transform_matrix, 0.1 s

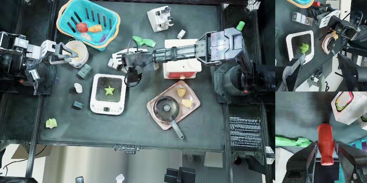R 124 33 43, 48 10 -87, -19 98 0, 28. L 5 229 235, -2 -79 -61, -3 -61 79, 62. Camera -269 -26 942, 22 1 -98, 5 -100 0
right matrix: -0.855 -0.192 0.481 0.124 -0.166 0.981 0.097 0.033 -0.491 0.003 -0.871 0.043; gripper: 0.028
left matrix: 1.000 -0.026 -0.016 0.005 -0.029 -0.611 -0.791 0.229 0.011 0.791 -0.611 0.235; gripper: 0.062

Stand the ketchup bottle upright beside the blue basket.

right matrix: -0.856 -0.187 0.482 0.124 -0.170 0.982 0.080 0.031 -0.488 -0.013 -0.873 0.025; gripper: 0.024
left matrix: 1.000 -0.026 -0.015 0.005 -0.027 -0.611 -0.792 0.229 0.012 0.792 -0.611 0.235
